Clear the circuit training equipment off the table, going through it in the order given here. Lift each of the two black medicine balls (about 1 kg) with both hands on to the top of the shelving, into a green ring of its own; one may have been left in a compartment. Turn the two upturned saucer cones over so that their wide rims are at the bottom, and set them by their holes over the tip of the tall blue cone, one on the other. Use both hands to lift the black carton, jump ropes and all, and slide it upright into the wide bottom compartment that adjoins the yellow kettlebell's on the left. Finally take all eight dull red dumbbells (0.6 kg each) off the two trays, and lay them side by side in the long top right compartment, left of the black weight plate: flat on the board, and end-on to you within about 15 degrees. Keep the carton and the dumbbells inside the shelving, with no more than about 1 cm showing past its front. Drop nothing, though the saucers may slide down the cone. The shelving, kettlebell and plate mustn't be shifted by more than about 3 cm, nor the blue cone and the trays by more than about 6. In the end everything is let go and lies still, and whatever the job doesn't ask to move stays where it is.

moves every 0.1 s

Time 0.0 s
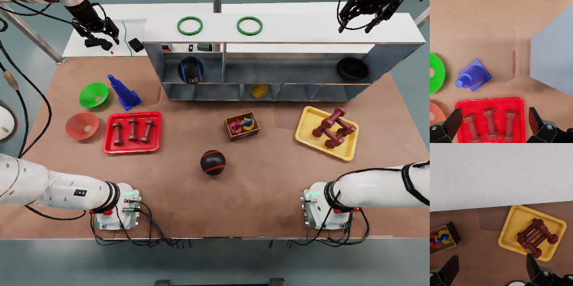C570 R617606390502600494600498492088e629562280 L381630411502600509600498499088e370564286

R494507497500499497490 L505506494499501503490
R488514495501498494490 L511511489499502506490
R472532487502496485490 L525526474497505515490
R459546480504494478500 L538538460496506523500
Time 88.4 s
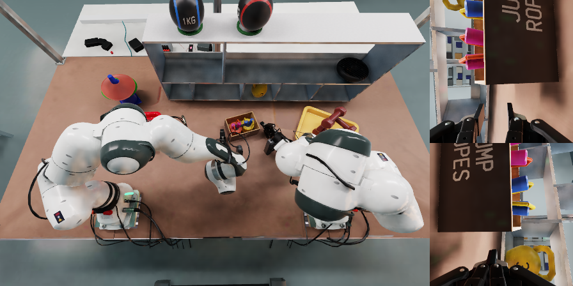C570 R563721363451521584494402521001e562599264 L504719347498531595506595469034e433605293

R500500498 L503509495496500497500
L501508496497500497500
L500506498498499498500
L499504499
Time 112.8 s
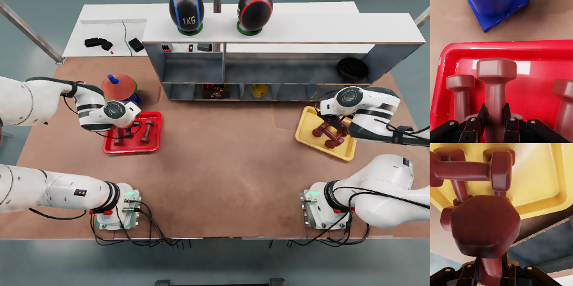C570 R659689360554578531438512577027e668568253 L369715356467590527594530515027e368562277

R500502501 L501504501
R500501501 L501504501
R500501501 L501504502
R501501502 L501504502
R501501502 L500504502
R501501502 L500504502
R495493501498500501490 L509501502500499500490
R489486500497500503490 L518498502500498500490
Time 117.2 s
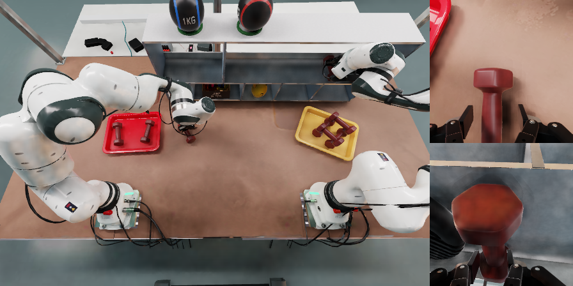C570 R657679432513576564401513504040e700606286 L450728355459590513582530549062e403583305

R498502502
R498504501
R499504500
R500502500
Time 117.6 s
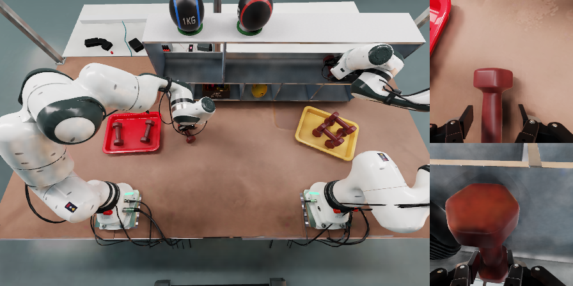C570 R657680432512575565401513504040e700606286 L450728355459590513582530549062e403583305

hold
hold
hold
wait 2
R499496496500500500527 L502493499
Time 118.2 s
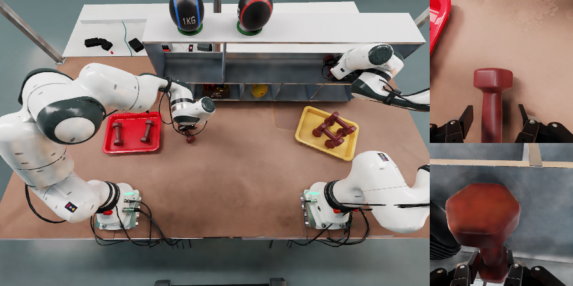C570 R657680432512575565401513504040e700606286 L450728355459590513582530549062e403583304

R499492493500500500527 L504487499
R497481483500500500526 L510469497
R496470473500500500514 L515453494
R497465454 L505437491497500500514
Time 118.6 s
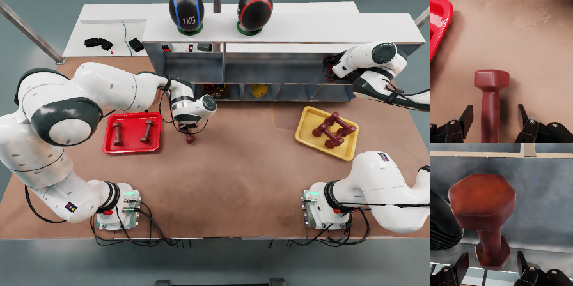C570 R655674432511573567401511504067e700605283 L452722356460590515582528549062e402580302

R499466437 L492427489495501499514
R502471422496501497500 L467423490492503498514
R503476412495500496500 L444424490490503496500
R490475417494499495510 L423436488489504495500
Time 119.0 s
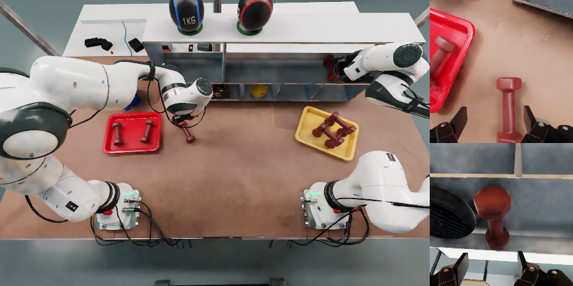C570 R655661415509572569400508504067e701600267 L447701356462592511584529546076e393571292

R476474424494498495510e483469436 L410448486489504495500
R454468440494496495510e479469459 L402468483490504495500
R438465452494495495500 L401484482490504494500
R429463461494494494500 L401495483490504493500
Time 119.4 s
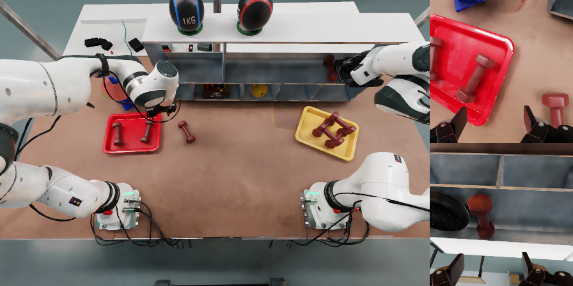C570 R644648401506572570400508501077e699595253 L422691356465593504586531541076e380563278

R426462466494494494500 L402499484490504493500
R425467468495494495500 L404500485491504493500
R423471469495494495500 L406499486491504492500
R420485469495495496500e469465517 L410503487491504492500
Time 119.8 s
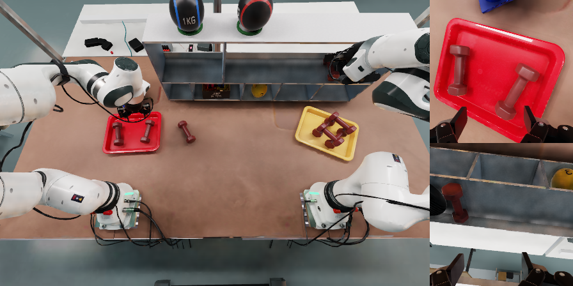C570 R617631392501571570401509492077e694589255 L387691355469595495589531534076e371560267

R416495470495496496500e463461521 L412508488492504491500
R414506471495497496500 L417521489492504492500
R412512472495498495500 L420532490492505493500
R410515472496498495500 L434543491493505495500
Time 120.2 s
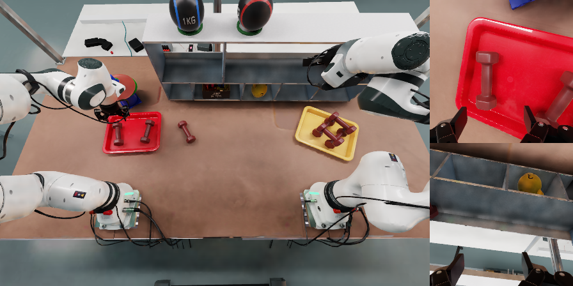C570 R590627383495571570402508485077e686581262 L361697352476596489592526530076e366560266

R410514473496498495500 L447551493494504496500
R410514474496498495500e429456523 L468548496495503498500
R411513475496498495500e423457518 L482541498496503499500
R410513476497498495500 L492527500497503500500
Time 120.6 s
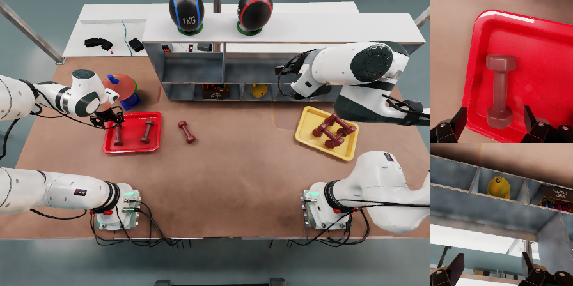C570 R562627374491572569403508478077e672571270 L351709350478597486593525528076e365561275

R409514477498498495500 L496514501498503500500
R408515477498498495500 L496505502
R407516477498498495500 L496501503
R407516478498498495500 L496500503
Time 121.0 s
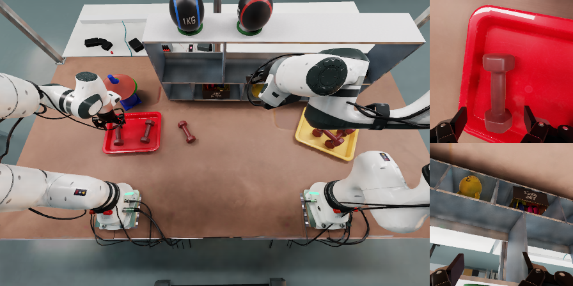C570 R534627366487572568404509472077e651563273 L351711350478596486593525527076e365562278

R407516479499498496500 L496500503
R407516480499499496500 L496500503
R408517481499499496500 L496500502
R415531483500499496500 L497501501
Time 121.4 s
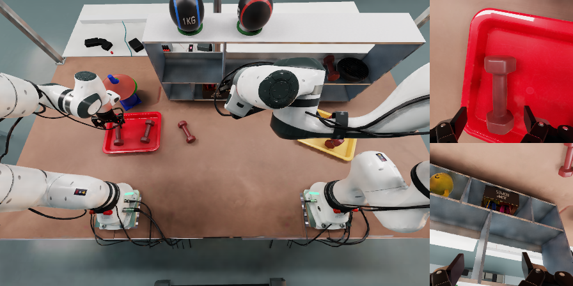C570 R506627357483572567406508467077e628561272 L350711351478597486593525526076e365562278

R421544486500498495500
R435568490500497495500
R445585494500498495500 L502502500
R453597496500498496500
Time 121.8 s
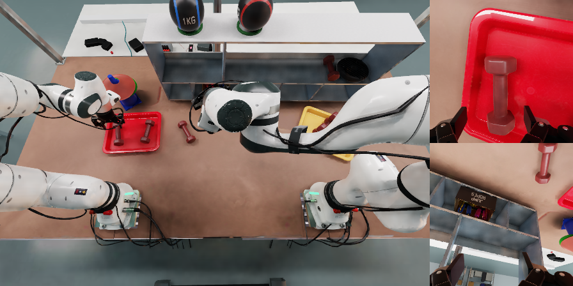C570 R485641351479571567409510461077e606564268 L350711351478596485593525525076e365562278

R457601498499498497500e426532498
R459602500499499497500e427538502
R460602501499499497500
R460602503500498497500
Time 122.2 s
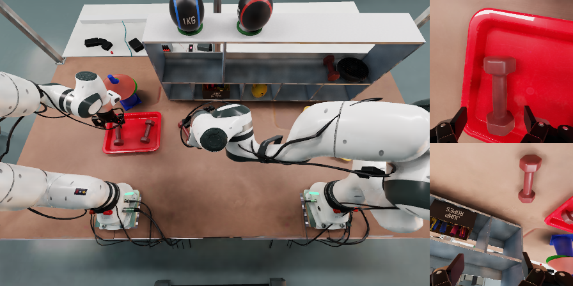C570 R471667346475572564411509456077e588573267 L350712351478596485593525525076e365562279

R459602502501497497500
R458602502502497498500
R459603503502498498500
R464597511502499498500
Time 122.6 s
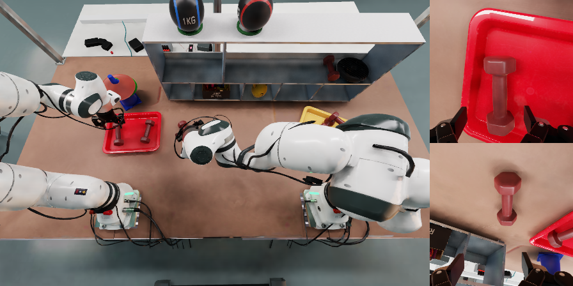C570 R458691342472572563414510451077e571587266 L350712351478596485593525525076e365562279

R470592519502499498500e451570518
R481573526e465558520
R491557529
R500537526
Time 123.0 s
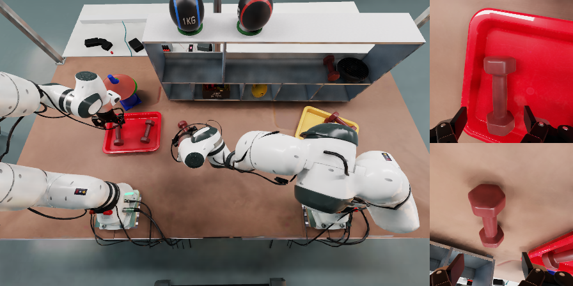C570 R449709345471571564415511449077e561601269 L350712351478596485593525525076e365562279

R505525519
R508520513500503498500
R510519510499503498500
R513521510499503497500
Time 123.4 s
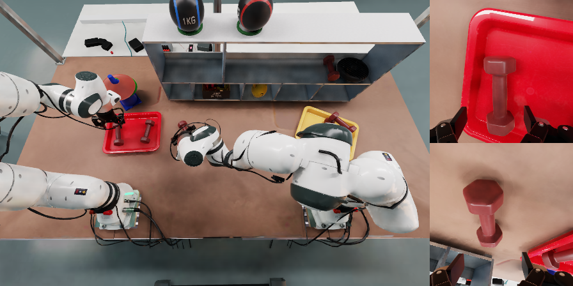C570 R448710347470571564415510449077e560603271 L350712351478596485593525525076e365562279

R513520511500503497500
R510516509500502498500
R505509504
hold
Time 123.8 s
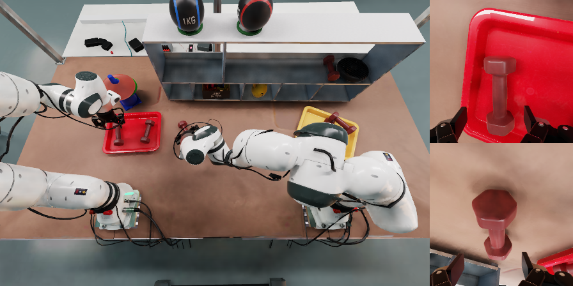C570 R452715349473572564414512451077e559605272 L350712351478596485593525525076e365562279

R498497499
R498495499
R499496500
R501498500
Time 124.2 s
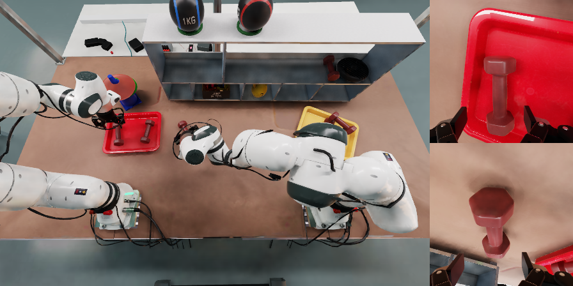C570 R451714349473572564414511450077e559606272 L350712351478596485593525525076e365562279

R502499500
R502499500
R502499499
R502499499
R502499499
R502499499
R502499499
R502499499
R502499499
R502499500
R502499500
R502499500
R501503502 L499504499
R501508504 L499508499
R498518509500501500500 L497520498
R496528513 L496531497
R493533517 L495538497
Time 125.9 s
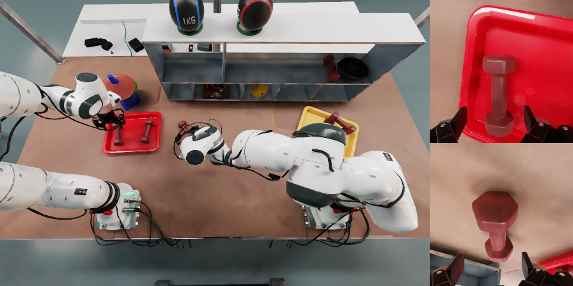C570 R452717350474572564413513451077e559607272 L350714350478597485593525526076e365563281

R488534520 L493542497
R483530520 L492540498
R480527519 L491536499
R480522514 L492528500
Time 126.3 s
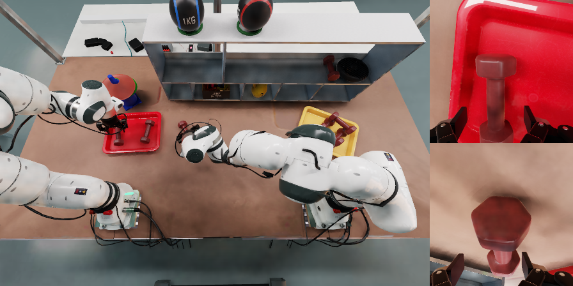C570 R452723355476571566413514452077e557613275 L349723348479596485593525526076e366565288

R482519510 L493522501
R484515506498499502500 L494515503
R486512503497499502500 L495511504
R487510501497499502500 L495509505
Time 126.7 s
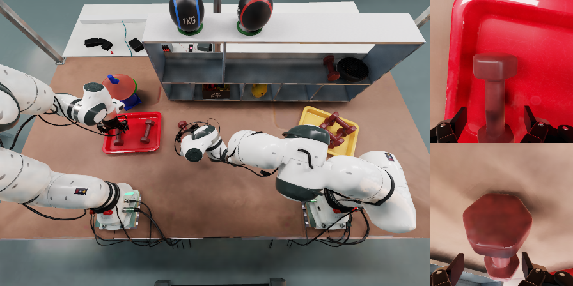C570 R450725357475571566413514452077e556616276 L349725348479596484593525526076e366566291

R489510501497499502500 L495509505
R490510501497500501500 L495509505
R490511501497500501500 L496508504
R491510501498499501460 L497507502500501500460
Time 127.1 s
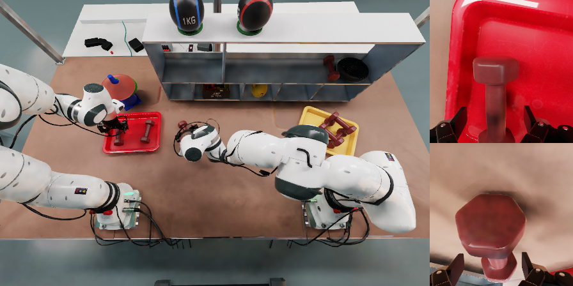C570 R449726357475571565413512453076e556617277 L348727349478596485593525526076e366566292

R493507502499498500460 L498504502500501500460
R495504501499498500460 L499502502500500500460
R497501500499499500460 L500499501500500500460
R499498499500499500460 L500498500500500500460
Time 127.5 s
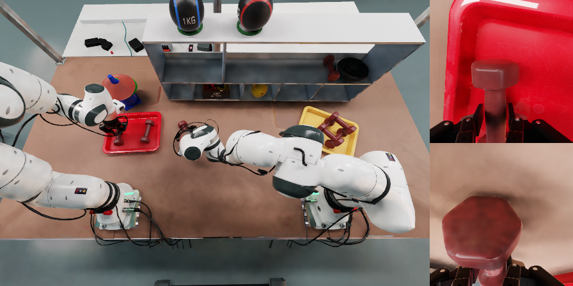C570 R448728358474572564413512452036e555620278 L347728349478596485593525525036e366567294

R500497499500500500464 L501498499500500500464
R501498498500500500474 L501498499500500500473
R501498498500500500473 L501498499500500500474
R501498498500500500473 L501498499500500500474
R501498498 L501498499
R501498498 L501498498
R501498498 L501498498
R501498498 L501498498
R501493498 L501493498
R501488498 L501488498
R501475498 L501475498
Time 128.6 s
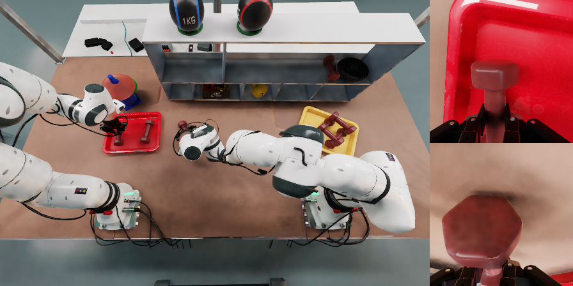C570 R447728358474572564413512452027e555620278 L347728349478596485593525525027e366567293

R501463498 L501463498
R502458499 L502459500
R505458500 L504460501
R509467501 L506469500
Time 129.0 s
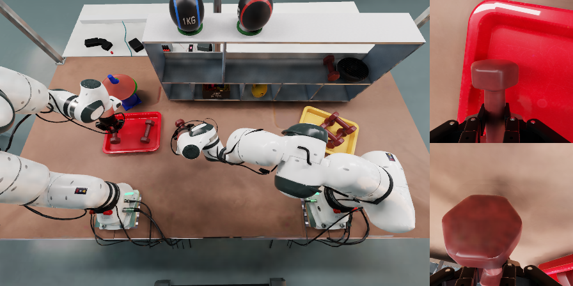C570 R445721357472572564414510450027e556617278 L346720350476596485592527527027e365565288

R511477501 L507479497500502497490
R512484501 L508487495500502497490
R511487501 L508491495499502497490
R510487501 L508492496499502497490
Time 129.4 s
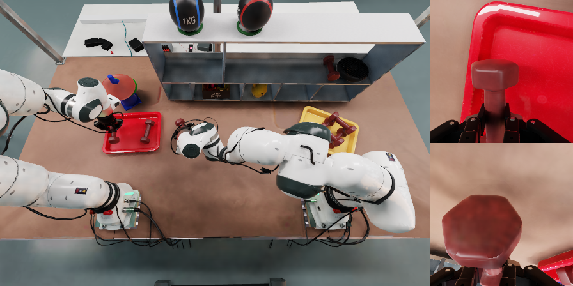C570 R446720357472572564414510451027e557615278 L346718349476596485593527526027e365564284

R509486501 L507492498500502497490
R508486501 L506491499
R506488500 L504492499
R504493500 L503494499
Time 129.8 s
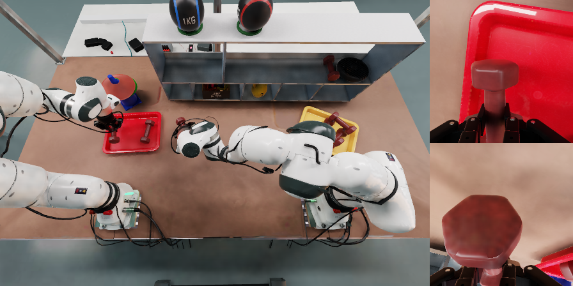C570 R447716357474572564413511452027e557612277 L347717349478596486594525525027e365563282

R502498499 L501497499
R501502500
R499504501 L500502500
R498503501 L500503501
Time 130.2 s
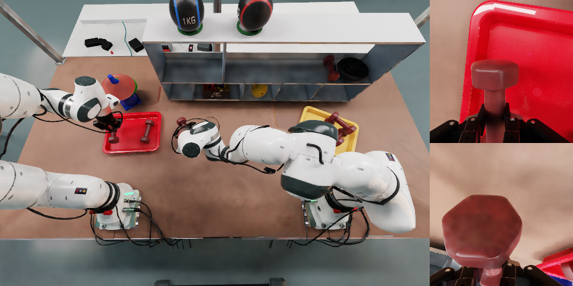C570 R449716357475572564413512452027e558611277 L348716349478597486594525525027e365563281

R497502502 L500503502
R496501502 L500503502
R496501502 L500503502
R504496506500501500490 L508500499500499501490
R511491510501502500490 L517498496500498501490
R532478520501506500490 L540492487500496501490
R552465530500510501490 L561486478500493501490
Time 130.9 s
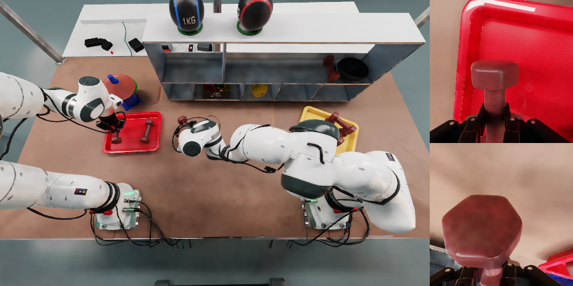C570 R451715360476572565412513454027e559609277 L354716347479596484594525525027e366562280

R571452536500513501490 L577479471500492501490
R583444537499515501490 L584474467501491501490
R588442534499516501490 L584472465502491501490
R589444530499516501490 L581472465503491502490
